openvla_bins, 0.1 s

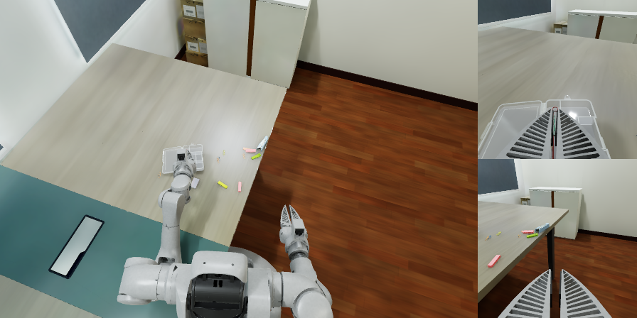R 204 209 1220, -2 -55 83, 100 0 3, 12. L -253 -29 1412, -10 -45 89, 99 -8 7, 5. Camera 1244, 2 -53 -85

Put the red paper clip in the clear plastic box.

128 128 128 128 128 128 26 128 130 132 128 128 128 0
